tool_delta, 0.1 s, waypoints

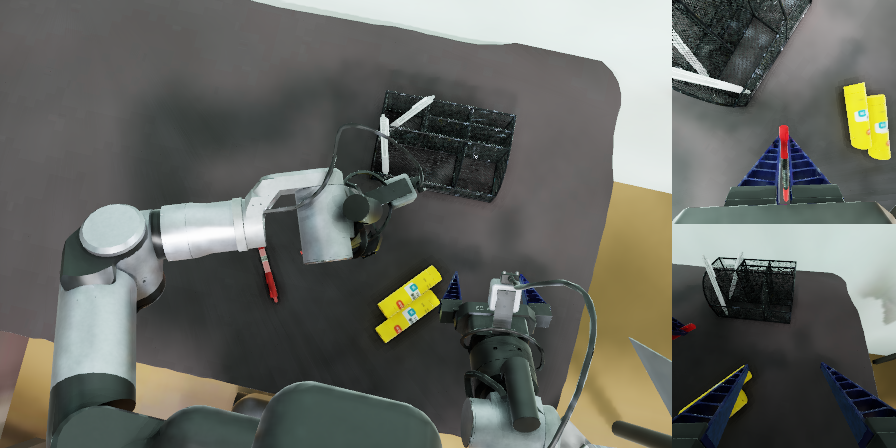R 246 1188 92, 4 60 80, 100 -1 -4, 103. L 46 1214 188, 28 95 13, 42 0 -91, 12. Camera 1278, 0 99 15, 100 0 0

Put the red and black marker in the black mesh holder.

L516495495500512498488
